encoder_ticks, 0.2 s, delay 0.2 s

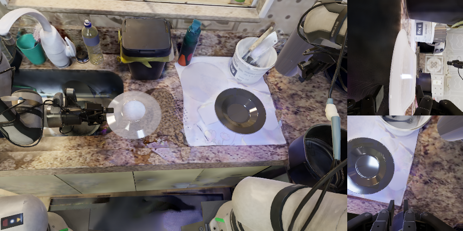R joints -21 -15 -6 -137 -8 125 -37, 412 -533 285, 2 -10 -99, 24 -96 10, 19. L joints 13 49 -1 -126 -83 97 85, 429 128 8, 10 -99 -12, 1 -12 99, 57. Camera -16 0 844, 46 -13 -88, -7 -99 11
1809,1876,1985,488,1960,3472,1629,19,2192,2609,2041,612,1108,3153,3012,57

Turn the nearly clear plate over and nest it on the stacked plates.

1809,1876,1985,488,1960,3472,1629,19,2184,2605,2046,605,1101,3158,3013,2
